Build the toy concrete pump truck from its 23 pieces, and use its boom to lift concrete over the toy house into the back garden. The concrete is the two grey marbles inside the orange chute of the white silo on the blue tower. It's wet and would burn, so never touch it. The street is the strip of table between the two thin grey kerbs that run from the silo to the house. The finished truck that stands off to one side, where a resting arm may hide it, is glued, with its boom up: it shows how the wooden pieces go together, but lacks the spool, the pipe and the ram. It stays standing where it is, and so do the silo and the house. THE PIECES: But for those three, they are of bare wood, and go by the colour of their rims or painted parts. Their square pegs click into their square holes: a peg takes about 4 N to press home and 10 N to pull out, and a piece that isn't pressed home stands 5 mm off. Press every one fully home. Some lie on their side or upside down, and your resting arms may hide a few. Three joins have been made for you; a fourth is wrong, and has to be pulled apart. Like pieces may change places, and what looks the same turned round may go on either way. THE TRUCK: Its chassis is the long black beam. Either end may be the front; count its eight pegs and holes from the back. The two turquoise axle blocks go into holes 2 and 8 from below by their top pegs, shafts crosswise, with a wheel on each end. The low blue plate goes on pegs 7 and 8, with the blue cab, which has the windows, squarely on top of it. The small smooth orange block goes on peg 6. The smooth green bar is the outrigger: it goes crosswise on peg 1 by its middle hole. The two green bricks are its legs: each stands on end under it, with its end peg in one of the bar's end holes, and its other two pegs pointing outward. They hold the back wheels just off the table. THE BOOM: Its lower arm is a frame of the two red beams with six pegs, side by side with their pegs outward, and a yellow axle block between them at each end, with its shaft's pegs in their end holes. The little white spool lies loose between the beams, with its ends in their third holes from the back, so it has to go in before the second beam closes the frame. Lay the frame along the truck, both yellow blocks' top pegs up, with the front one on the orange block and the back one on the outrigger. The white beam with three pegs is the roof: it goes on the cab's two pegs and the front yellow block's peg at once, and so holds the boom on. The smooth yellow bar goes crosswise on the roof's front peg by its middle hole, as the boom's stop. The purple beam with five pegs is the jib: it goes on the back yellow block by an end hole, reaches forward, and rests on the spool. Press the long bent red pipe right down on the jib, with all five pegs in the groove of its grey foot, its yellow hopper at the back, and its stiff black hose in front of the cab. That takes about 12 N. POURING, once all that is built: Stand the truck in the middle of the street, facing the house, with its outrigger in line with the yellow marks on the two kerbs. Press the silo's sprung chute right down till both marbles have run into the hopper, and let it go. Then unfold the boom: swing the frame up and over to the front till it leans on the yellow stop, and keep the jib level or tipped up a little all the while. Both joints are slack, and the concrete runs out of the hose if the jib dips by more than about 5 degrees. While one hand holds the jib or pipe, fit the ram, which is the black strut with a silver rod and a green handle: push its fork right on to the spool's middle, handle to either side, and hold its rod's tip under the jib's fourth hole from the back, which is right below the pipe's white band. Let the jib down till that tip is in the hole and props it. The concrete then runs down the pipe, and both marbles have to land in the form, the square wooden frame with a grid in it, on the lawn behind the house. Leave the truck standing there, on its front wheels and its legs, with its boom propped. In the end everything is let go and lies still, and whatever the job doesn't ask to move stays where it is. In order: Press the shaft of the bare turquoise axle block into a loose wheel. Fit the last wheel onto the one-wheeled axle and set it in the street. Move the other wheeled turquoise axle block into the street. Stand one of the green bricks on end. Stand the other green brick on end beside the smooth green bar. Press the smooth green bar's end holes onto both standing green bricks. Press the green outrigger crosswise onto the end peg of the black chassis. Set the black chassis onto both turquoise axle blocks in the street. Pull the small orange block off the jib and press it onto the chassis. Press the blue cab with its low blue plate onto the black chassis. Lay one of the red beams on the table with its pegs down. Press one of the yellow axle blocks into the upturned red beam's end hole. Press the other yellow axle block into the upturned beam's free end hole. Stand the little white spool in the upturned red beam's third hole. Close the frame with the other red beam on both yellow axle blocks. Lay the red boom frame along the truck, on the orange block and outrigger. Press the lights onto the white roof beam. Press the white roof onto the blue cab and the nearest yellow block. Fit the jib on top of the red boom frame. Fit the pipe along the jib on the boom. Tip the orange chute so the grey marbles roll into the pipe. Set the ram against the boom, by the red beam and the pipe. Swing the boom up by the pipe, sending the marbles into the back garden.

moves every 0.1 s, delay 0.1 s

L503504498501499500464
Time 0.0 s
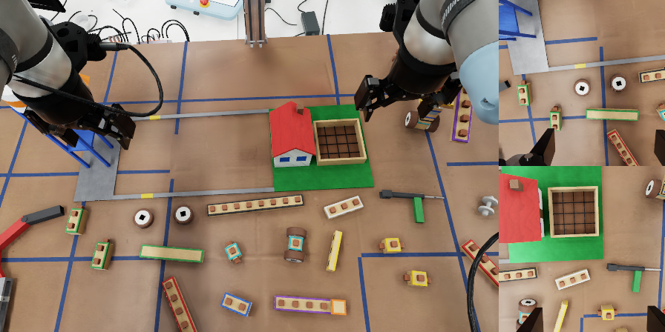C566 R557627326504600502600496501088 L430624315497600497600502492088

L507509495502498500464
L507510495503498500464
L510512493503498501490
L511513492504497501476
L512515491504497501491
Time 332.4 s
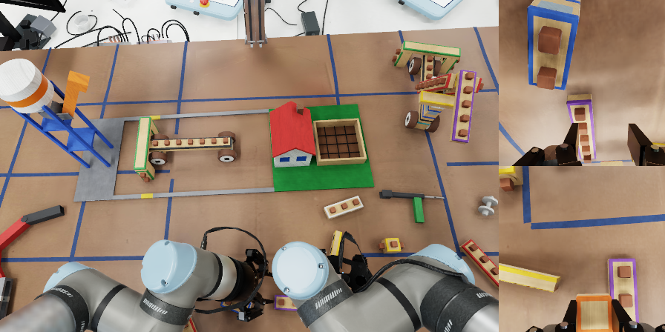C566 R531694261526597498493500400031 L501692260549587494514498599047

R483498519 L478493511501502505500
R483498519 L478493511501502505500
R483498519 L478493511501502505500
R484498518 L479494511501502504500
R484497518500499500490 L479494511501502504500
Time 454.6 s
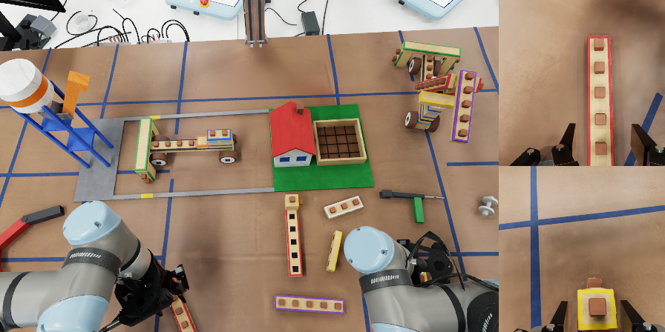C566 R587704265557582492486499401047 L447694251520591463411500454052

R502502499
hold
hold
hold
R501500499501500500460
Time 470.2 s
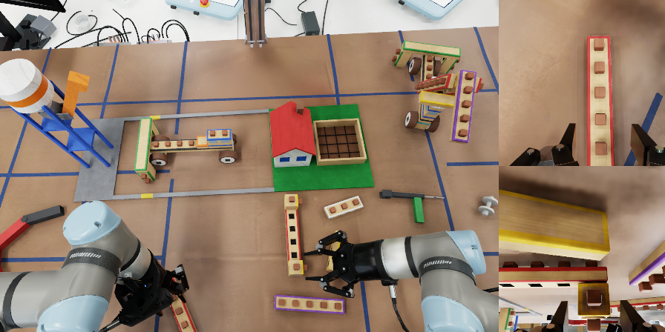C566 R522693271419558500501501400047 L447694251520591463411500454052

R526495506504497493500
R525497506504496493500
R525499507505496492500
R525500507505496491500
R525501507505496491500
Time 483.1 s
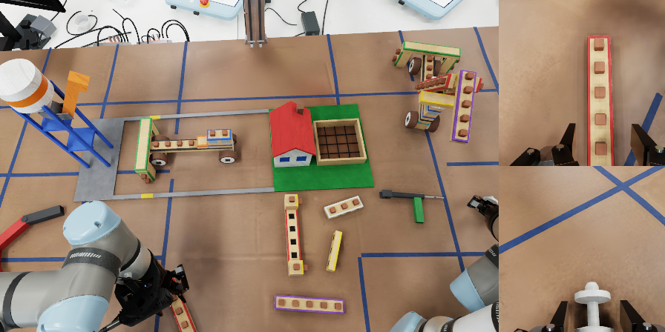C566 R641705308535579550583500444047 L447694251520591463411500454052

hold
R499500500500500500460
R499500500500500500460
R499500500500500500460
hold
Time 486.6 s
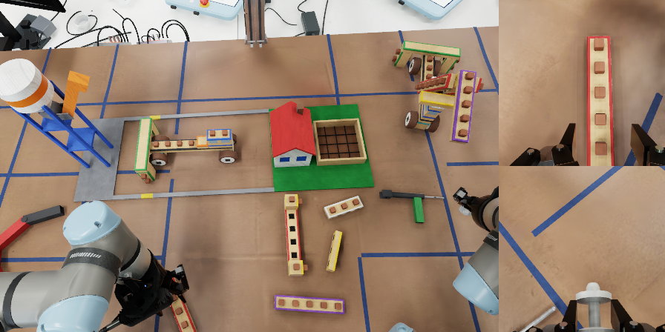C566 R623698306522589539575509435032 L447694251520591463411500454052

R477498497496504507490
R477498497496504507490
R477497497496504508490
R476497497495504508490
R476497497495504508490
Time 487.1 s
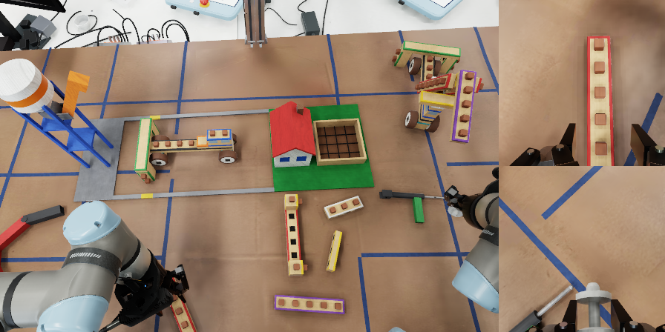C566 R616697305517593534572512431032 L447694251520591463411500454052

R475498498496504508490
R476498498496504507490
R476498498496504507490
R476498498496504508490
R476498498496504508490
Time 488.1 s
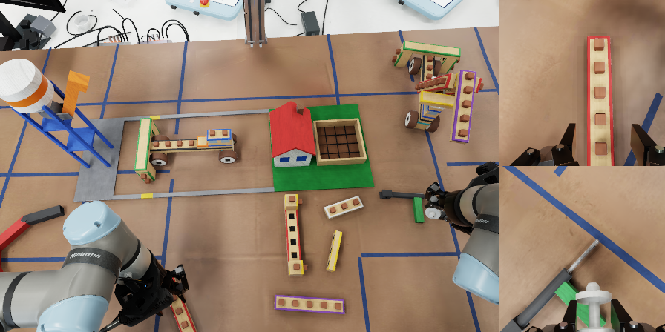C566 R602697304503597525562517424032 L447694251520591463411500454052

R476498498496504508490
R476497498496504508490
R475497497496504508490
R475497497496504508490
R475497497496504508490
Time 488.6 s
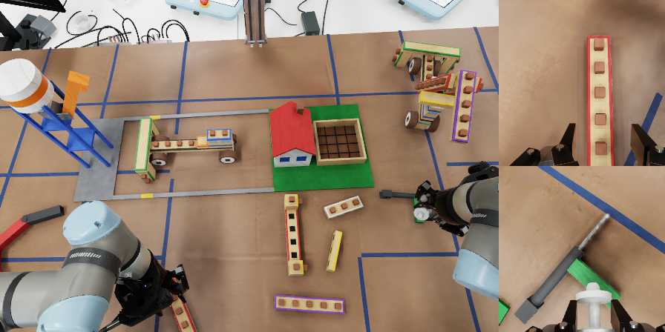C566 R594696303496598520558519420032 L447694251520591463411500454052

R477498498496504507490
R477498498496504507490
R476498498496504507490
R476497498496504508490
R475497497496504508490
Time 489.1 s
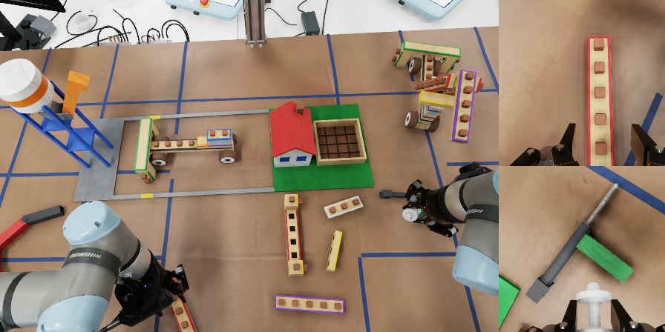C566 R587696302489598516553520417032 L447694251520591463411500454052

R475497497495504508490
R474497497495505508490
R476497498496504508490
R476498498496504508490
R476498498496504508490
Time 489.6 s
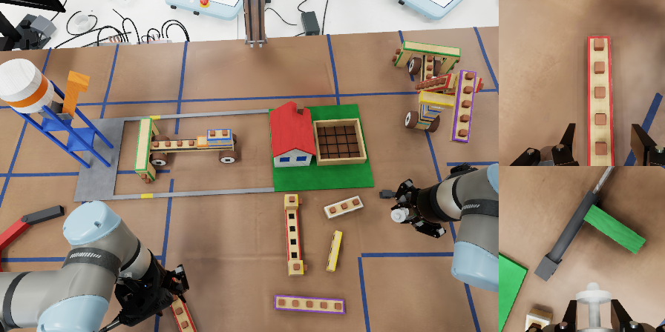C566 R580695301482597513547520414032 L447694251520591463411500454052

R476498498496504508490
R475498497496504508490
R475498497496505508490
R474498497495505508490
R476498497496504508490
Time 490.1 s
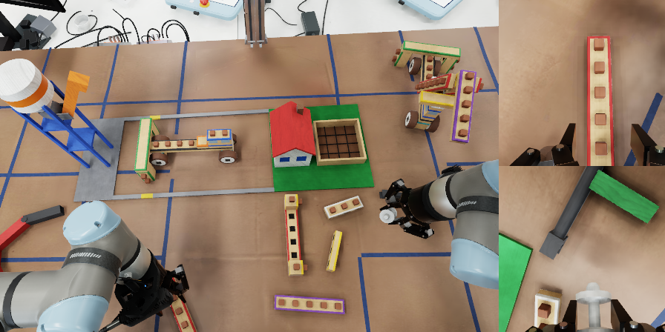C566 R572695300474596510542520411032 L447694251520591463411500454052

R476498498496504508490
R476498498496504508490
R476498498496504508490
R475498497495504508490
R475498497495504508490
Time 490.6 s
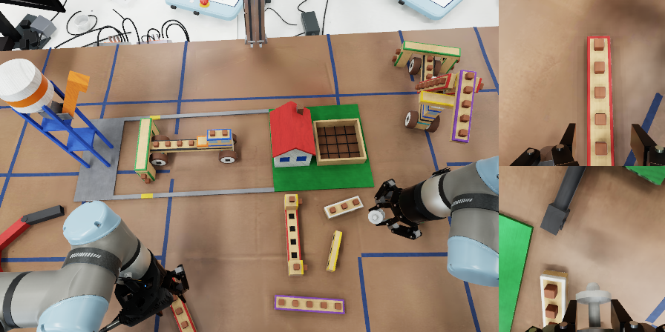C566 R565695300466594507536520409032 L447694251520591463411500454052

R474498497495504508490
R476498497496504508490
R476498498496504508490
R476498498496504508490
R475497498496504508490
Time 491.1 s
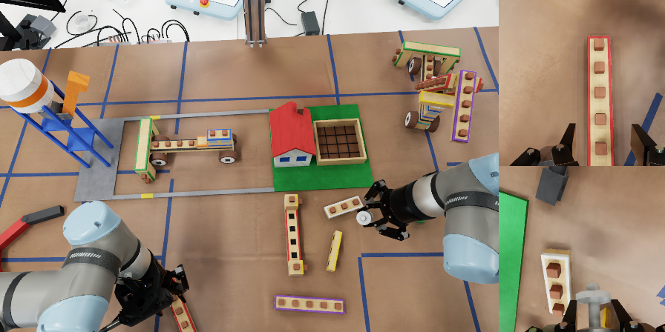C566 R558694299459591504530518406032 L447694251520591463411500454052

R475497497495504508490
R475497497495505508490
R475498497495505508490
R476498498496504508490
R476498498496504508490
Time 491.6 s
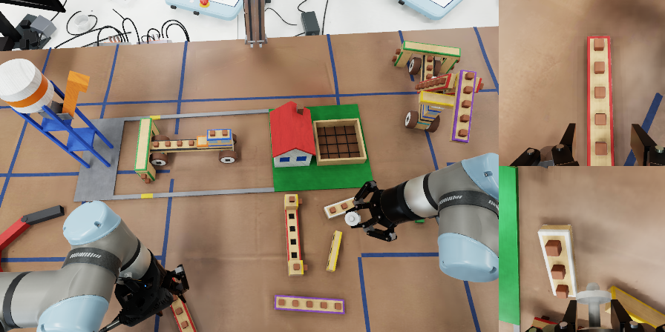C566 R550694298452587502525516404032 L447694251520591463411500454052

R476498497496504508490
R475498497496504508490
R475498497495504508490
R474498496495504508490
R474498496495504508490
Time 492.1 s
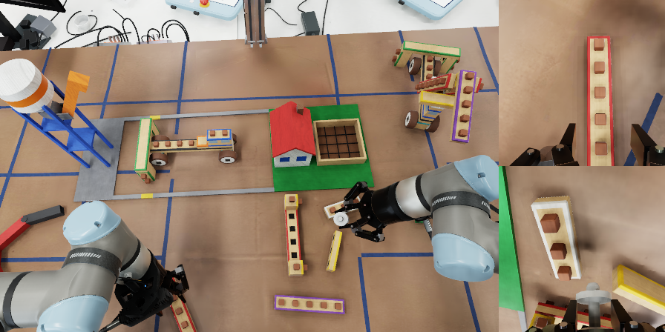C566 R543693298445583501519514403032 L447694251520591463411500454052

R476498496496504508490
R476498496496504508490
R476499497496504508490
R475499497496504508490
R475498497495505508490
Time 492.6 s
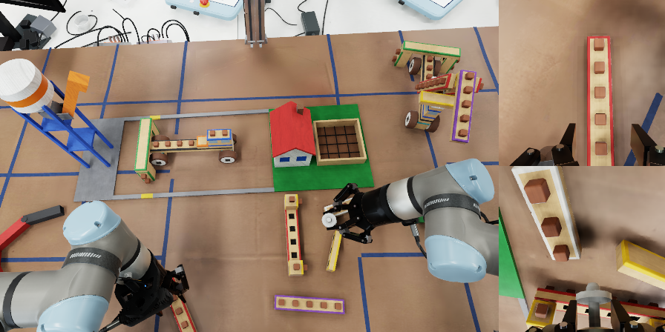C566 R536693297438578500514511402032 L447694251520591463411500454052

R475498497495505508490
R475498496495505508490
R476498497496504508490
R478498497496504507490
R479499497496503507490
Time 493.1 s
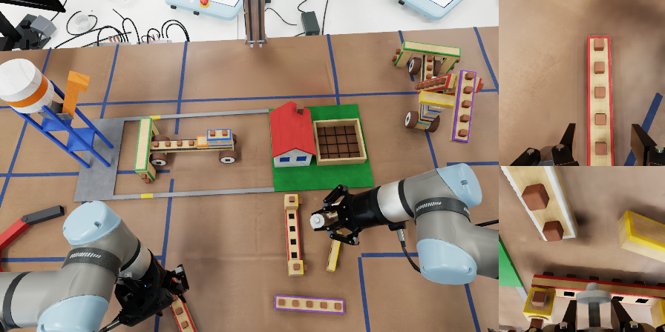C566 R528692296432573500509507401032 L447694251520591463411500454052

R481499497497503506490
R483499497497503505490
R485499498497503505490
R486499498497502504490
R487499498498502504490
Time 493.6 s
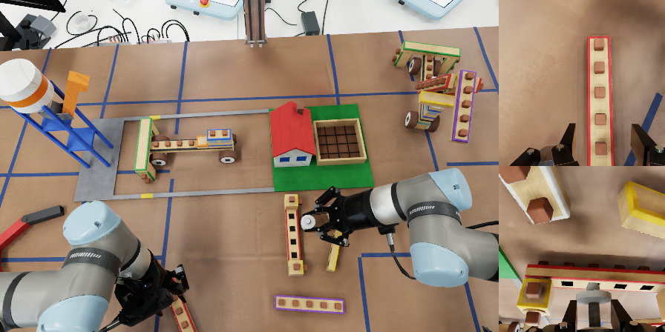C566 R523692295427569500505505400032 L447694251520591463411500454052

R488499498498502504490
R490499499498502504490
R491499499498502503490
R492499499498501503490
R492499499
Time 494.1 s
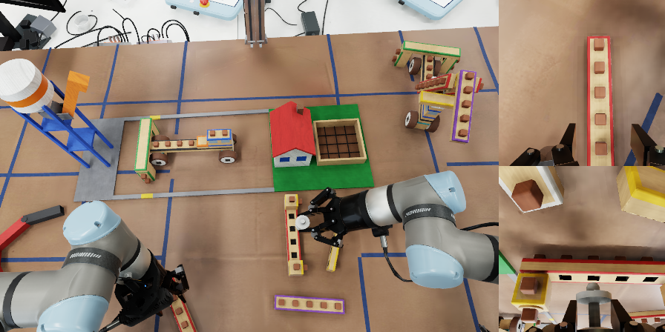C566 R520692295425566500503503400032 L447694251520591463411500454052

R493499499499501502490
R493499499
R495499499
R495500499499501502490
R496500499
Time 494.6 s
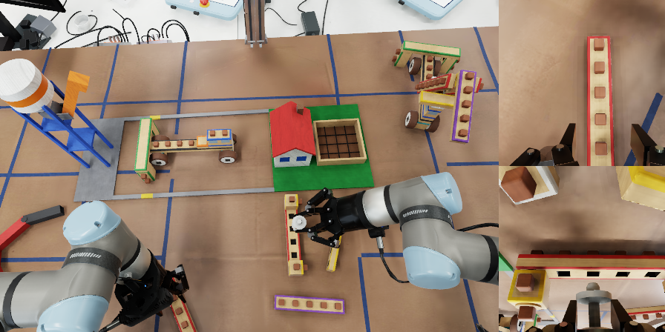C566 R518691295424564500502502400032 L447694251520591463411500454052

R496500499
R496500499
R495499499499501502490
R495499500
R495499500
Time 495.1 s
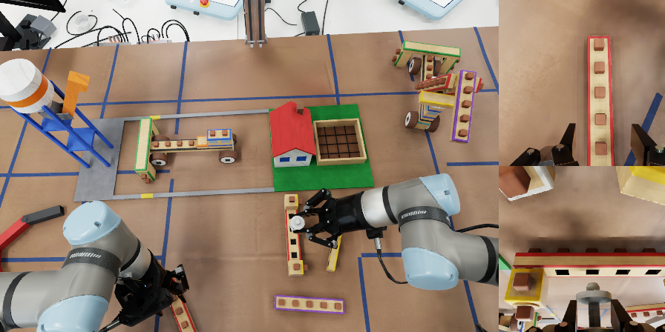C566 R516691295423563500501501400032 L447694251520591463411500454052

R495499500
R495500499499501502490
R496500499
R497500499
R498500499
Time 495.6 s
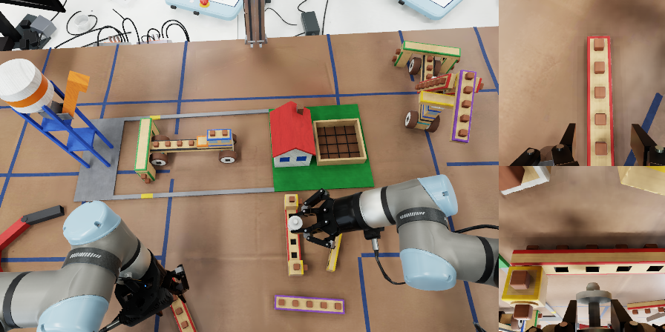C566 R515691295422562500500500400032 L447694251520591463411500454052

hold
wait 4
R500501500
R500502501
R499503501
R499503500
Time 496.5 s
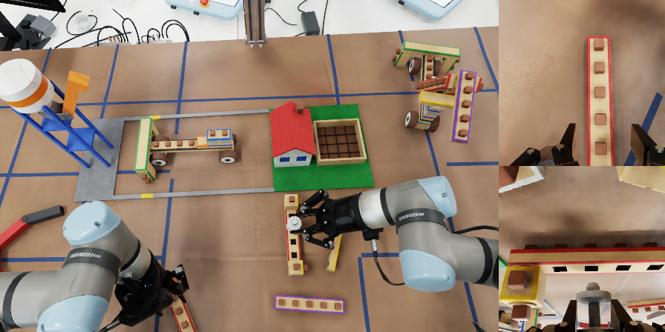C566 R515691295421561500500500400032 L447694251520591463411500454052

R499503500
R500503500
R500503500
R500504500
R500504500
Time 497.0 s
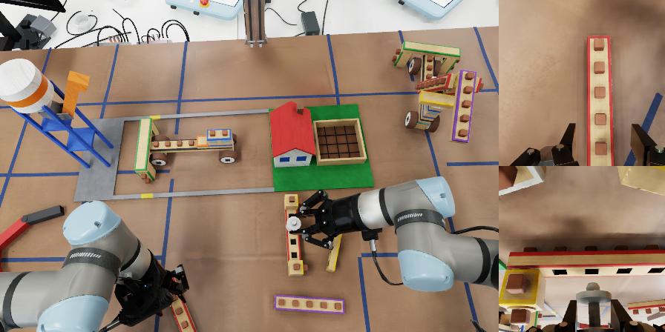C566 R514692295421561500500500400032 L447694251520591463411500454052

R500504500
R500504500
R500504500
R500504500
R500504500
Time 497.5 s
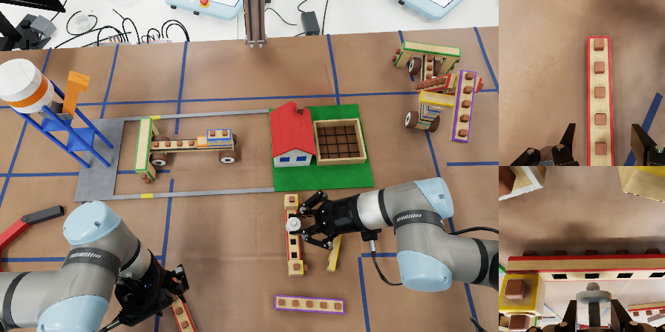C566 R514694295421561500500500400032 L447694251520591463411500454052

R500504500
R500504500
R500503500
R500503500
R500503500
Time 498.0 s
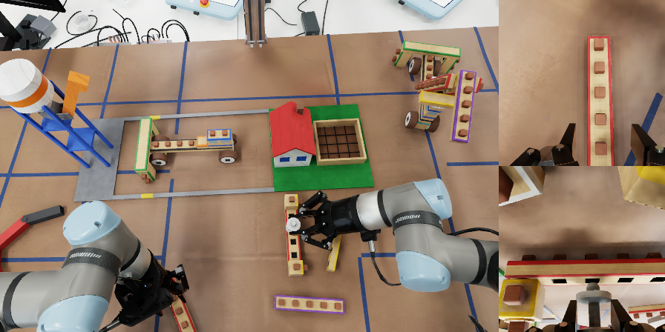C566 R514695295421561500500500400032 L447694251520591463411500454052

R500503500
R500503500
R500504500
R500504500
R500503500
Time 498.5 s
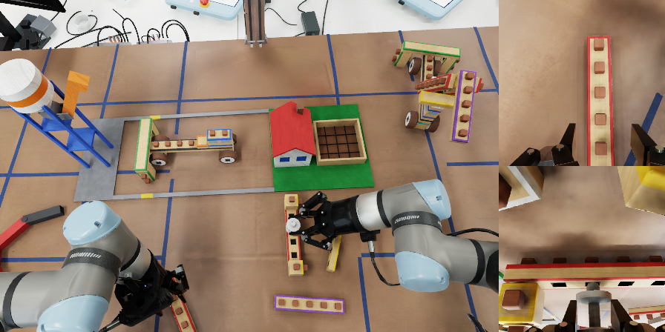C566 R514696295421561500500500400032 L447694251520591463411500454052

R500503500
R500503500
R500503500
R500503500
R500504500
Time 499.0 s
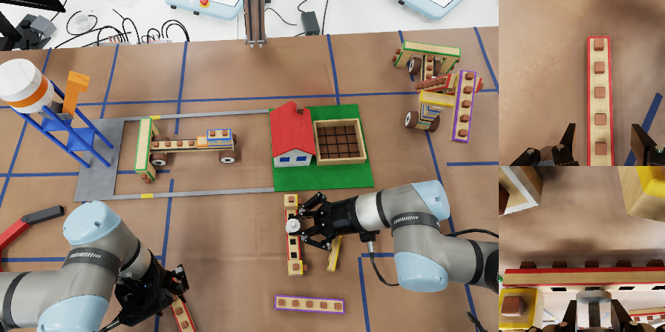C566 R514697295421561500500500400032 L447694251520591463411500454052

R500504500
R500503500
hold
hold
hold
